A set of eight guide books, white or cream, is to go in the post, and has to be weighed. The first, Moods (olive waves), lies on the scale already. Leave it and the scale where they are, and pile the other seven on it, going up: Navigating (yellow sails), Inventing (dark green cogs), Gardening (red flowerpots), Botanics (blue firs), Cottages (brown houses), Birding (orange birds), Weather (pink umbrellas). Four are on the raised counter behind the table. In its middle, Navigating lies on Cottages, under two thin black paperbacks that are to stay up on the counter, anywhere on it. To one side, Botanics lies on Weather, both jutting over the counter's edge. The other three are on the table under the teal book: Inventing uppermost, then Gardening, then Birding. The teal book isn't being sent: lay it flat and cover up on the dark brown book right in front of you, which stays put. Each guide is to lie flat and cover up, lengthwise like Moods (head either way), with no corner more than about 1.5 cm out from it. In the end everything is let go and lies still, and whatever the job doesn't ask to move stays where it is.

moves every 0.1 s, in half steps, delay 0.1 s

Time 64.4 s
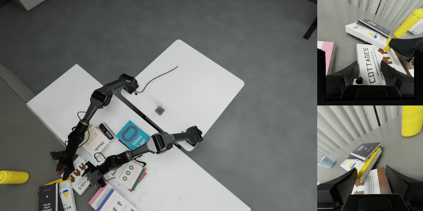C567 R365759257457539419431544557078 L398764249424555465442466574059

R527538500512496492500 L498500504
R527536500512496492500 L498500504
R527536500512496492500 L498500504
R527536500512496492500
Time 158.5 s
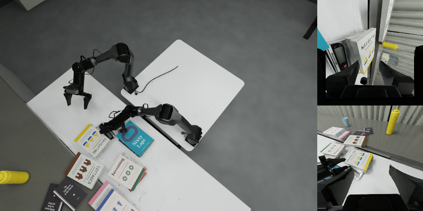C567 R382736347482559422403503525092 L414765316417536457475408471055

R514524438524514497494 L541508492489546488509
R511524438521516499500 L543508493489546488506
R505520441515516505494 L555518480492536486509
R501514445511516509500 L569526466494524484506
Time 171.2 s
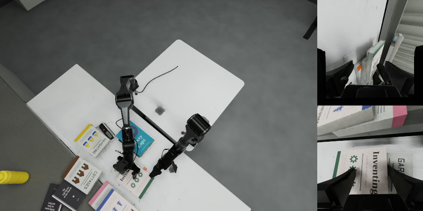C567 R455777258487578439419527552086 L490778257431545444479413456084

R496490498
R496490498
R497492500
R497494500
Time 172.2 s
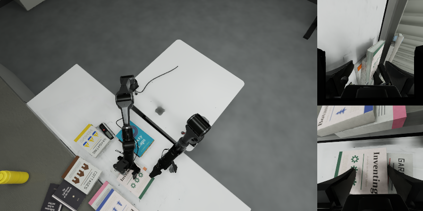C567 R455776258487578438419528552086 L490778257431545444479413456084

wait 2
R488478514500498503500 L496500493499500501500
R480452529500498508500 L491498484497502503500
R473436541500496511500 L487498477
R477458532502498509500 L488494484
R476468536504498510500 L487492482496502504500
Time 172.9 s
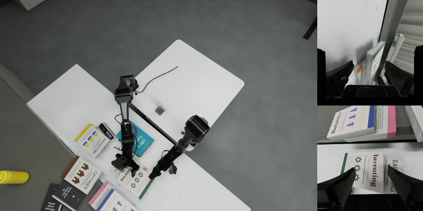C567 R454764261486575435417527549086 L489779254431546444477413457084

R470470544508498512500 L487492480496502504500
R464462552508498514500 L484490477494504505500
R470474538507500510500 L487490482496502504500
R466476542505500512500 L487488482496502504500
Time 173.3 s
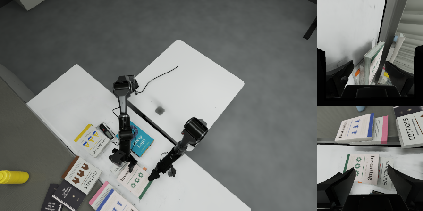C567 R450754267484573434415523547086 L487779251430545445477412459084

R461480549508500512500 L487488480496502504500
R454476559508498514500 L485490475496502504500
R463488542508500512500 L489492483
R458502546508498512500 L488492484496502504500
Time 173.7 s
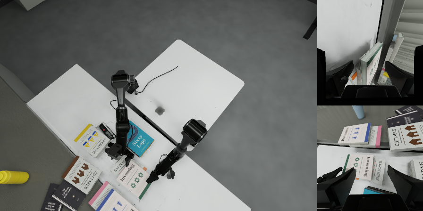C567 R446745274481571433413519545086 L486779248429544445476411460084

R450516555509498513500 L488492481496502504500
R439518567508498514500 L485488475494502505500
R454518542507498510500 L488486481495502507500
R454520539504498510500 L491478490497502506482
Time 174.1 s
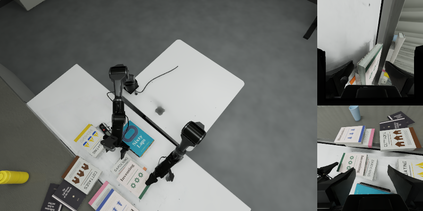C567 R438743284477571433412514545086 L484780245429543445475411462084

R450530546505498512500 L493470495497500506482
R441536560505498512500 L494464497497500506490
R454536542507498507500 L497468497
R454534542507496507500 L499470499498498504478
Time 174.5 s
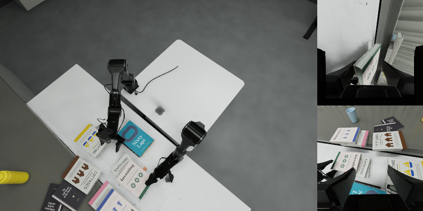C567 R431742293474569432411509544086 L484778245428544446475411462067

R453536546508496509500 L497466497497498506478
R444538557508496509500 L497462497497498508487
R460538539508498506500 L494462497495500510500
R465540533507498505500 L494464497495500510477
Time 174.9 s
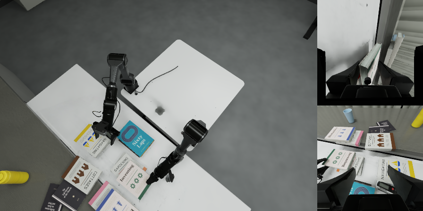C567 R423741302472567432409504542086 L485777246429545446474412461045

R465540533507498502500 L494466497494500508477
R459542538507498502500 L492458494494498508465
R456540541507498502500 L490454493497498508472
R459540538507498502500 L492460491498498507474
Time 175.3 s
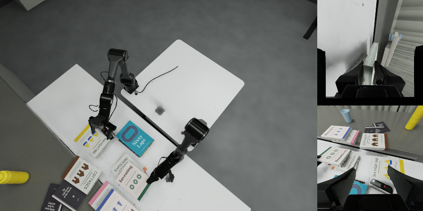C567 R417740309470566431409501540086 L484773245428542445476410463025

R460540537506498500500 L496470493501498504477
R460540537506498500500 L497466497501498504478
R460538537504498499500 L496452498500498506478
R466538528 L494428511494498508478
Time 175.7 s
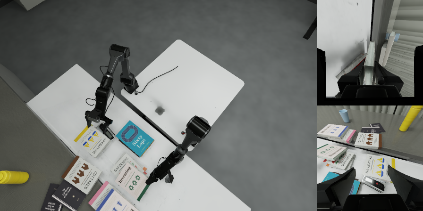C567 R411740318469564430408498539086 L483771245428543446474411463023

R469536520503498494500 L488408522490498509490
R474538513503500494500 L482392530484498512490
R473536514502500493500 L466396537480498510490
R470536517502502493500 L450400540475500512490
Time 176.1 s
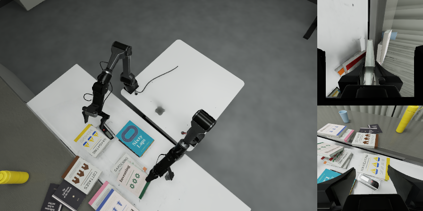C567 R406739323469562428407496537086 L483763250430544444471411466021

R465534521502500493500 L440402541477500513490
R465536521502502493500 L439404540480498513490
R465536521502500490500 L439406540485498511490
R467538523503500489500 L440408541490498509490
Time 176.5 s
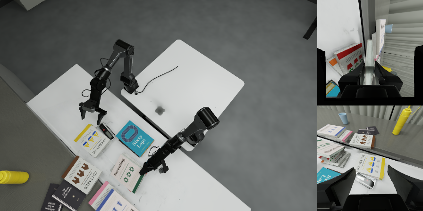C567 R401737329468559426407494536086 L473755258429541443468409474021

R468540521503500486505 L440414544495498510490
R472542520505500485505 L439420548501500510490
R478544515504500483500 L446430542501500510490
R481544512502500482500 L442444543501500510490
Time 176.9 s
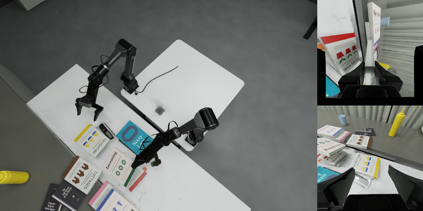C567 R396736334467557425407492535091 L463747266428541444469409473022

R481544512502498479500 L434456547500502511490
R480544513502498479500 L426460555500504511490
R487544507502498479500 L443460544498504513490
R488540505499498479500 L441458546497506514490
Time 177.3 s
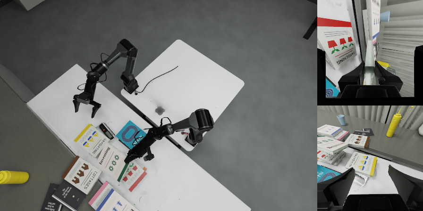C567 R392735338467556424406491534091 L454747273429542444469409471022

R487538507498498477500 L436456548497506514490
R483538511498498477500 L424454556496506517490
R489538502497498476500 L441454549498506515490
R489536502497496476500 L441452549496506517490
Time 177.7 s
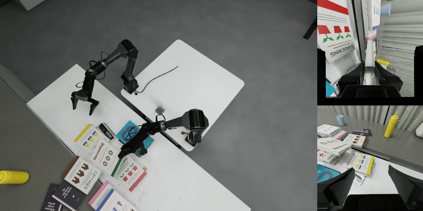C567 R389735342466555424407490534091 L444748280428541444470409471021

R487536504494494476500 L437450553498506518490
R481534509494494476500 L424446559496506520490
R489534500493496474500 L443444550498508518490
R487532498493494474506 L441442551498508518490
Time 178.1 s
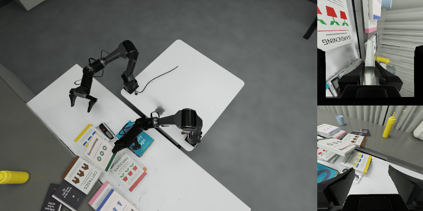C567 R386734346466554423406488533091 L435749286428540444472408471021

R483528499490494474506 L437438553496508520490
R477524505487492474500 L427436559496508522490
R483524496487494474500 L444436551496510520490
R485522495487492474500 L443440553496510520490
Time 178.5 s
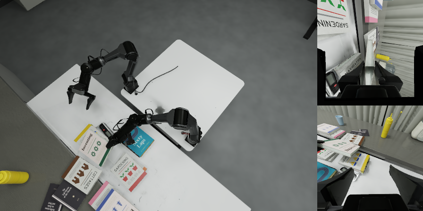C567 R383733350466553422406487532096 L426750293427539444475408470021

R483522499486492473500 L438444554496510520490
R480520502484492474500 L433444557496510522490
R486522494484492474500 L450440549498510521490
R489520491484492474500 L467448535496510520490
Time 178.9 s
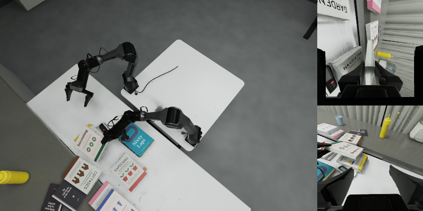C567 R380733354466552422406486531096 L418754300426538444475408470021

R491518490483492472500 L478452523496510520490
R491516490481492474500 L482452516496508520490
R492518486480492472500 L482448516496510520490
R494518484480492472500 L484448518495510518490
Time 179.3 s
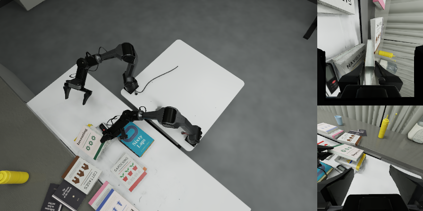C567 R378732357466551421406485531096 L416758300427538443477408469021

R495518480480492472500 L485444519496512517490
R498518480481494474500 L487446518495512515490
R498516480481494474500 L488448519494512514490
R498516480481494474500 L486452521494512514490
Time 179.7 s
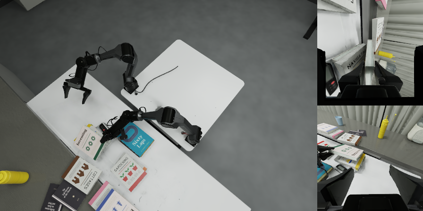C567 R377732358466551421406485531096 L416760300427537443479408468021

R497514481480492472500 L488456522495514513490
R497514481480492472500 L488458522494514511490
R498516477480492472500 L488454522494514511490
R500518476480494472500 L491452522493514510490
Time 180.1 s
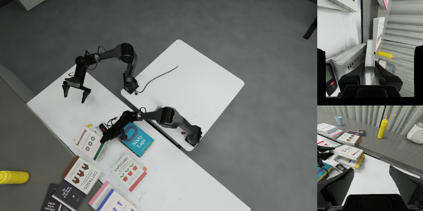C567 R376732359466551421406485530096 L415761300426536443480407467021

R501518475480494472500 L491452522493514510490
R501518475480494472500 L491450522494514508490
R501518475480494472500 L492450521494514508490
R501516477483494475500 L492450521494514508490
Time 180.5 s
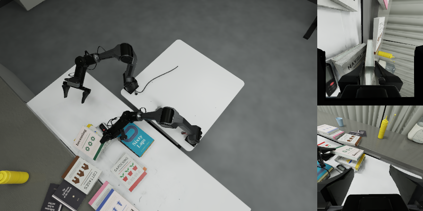C567 R376733358469550419405490530096 L415761300426535443481407468021

R501510483487496482500 L492452521494514508490
R500502489491498490500 L494458520497510508490
R502498493493498495500 L494464514498506507490
R503498497 L497472500501500507490
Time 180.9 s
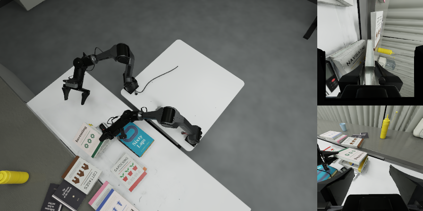C567 R375734356474547416404499529096 L414758305422534448478406472021

L500480489501496507490
L499486487501496504490
L499490490
L500494492
